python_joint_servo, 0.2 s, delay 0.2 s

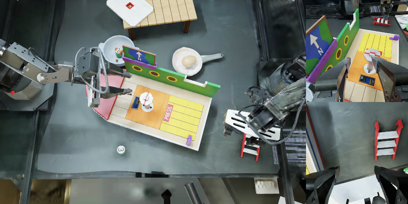R joints 38 -10 41 4 50 147, -203 -249 97, -15 7 -99, -35 -94 -2, 63. L joints -22 -18 57 -56 -28 44, -60 87 193, 3 -94 -34, -100 -4 1, 35. Camera -313 20 825, 30 -1 -95, 0 -100 1
right.servo_j([0.672, -0.178, 0.712, 0.078, 0.869, 2.574])
right.gripper.move(0.063)
left.servo_j([-0.376, -0.315, 1.000, -0.976, -0.494, 0.762])
left.gripper.move(0.035)

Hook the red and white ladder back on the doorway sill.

right.servo_j([0.773, -0.227, 0.877, 0.109, 0.765, 2.590])
